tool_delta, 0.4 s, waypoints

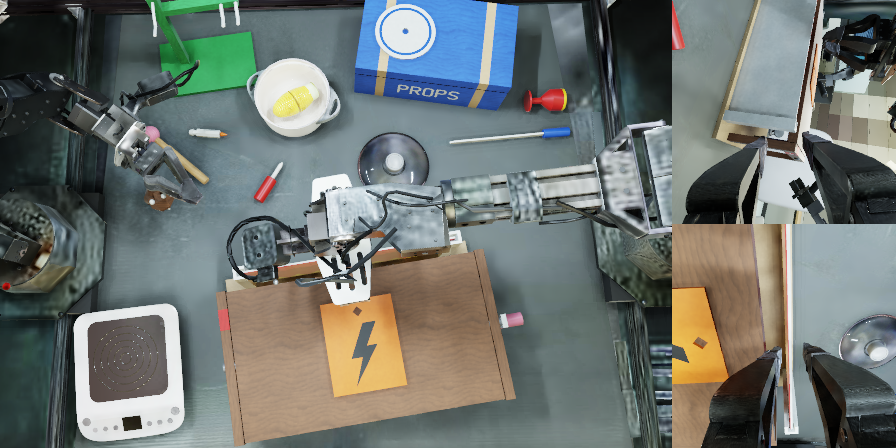R 8 797 135, 0 100 1, -16 -1 99, 16. L -205 817 215, 80 30 -51, 27 -95 -15, 27. Camera 949, -1 98 21, 100 1 0

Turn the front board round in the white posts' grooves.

R500498530501500499500 L500500500500500500499
